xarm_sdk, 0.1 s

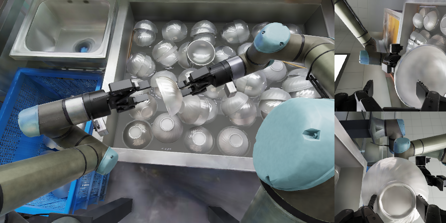R 521 -43 333, -42 90 -7, -3 7 100, 64. L 474 57 411, 42 -89 -19, -8 17 -98, 72. Camera 246 -47 901, 32 7 -94, 7 -100 -5
right.set_servo_cartesian([520.7, -42.7, 332.9, 94.2, -0.2, -155.2])
right.set_gripper_position(623)
left.set_servo_cartesian([474.1, 56.5, 410.9, -100.9, 0.2, -154.8])
left.set_gripper_position(702)

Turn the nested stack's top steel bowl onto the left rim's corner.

right.set_gripper_position(237)
left.set_servo_cartesian([485.1, 31.5, 403.3, -100.9, 0.2, -154.9])
left.set_gripper_position(331)
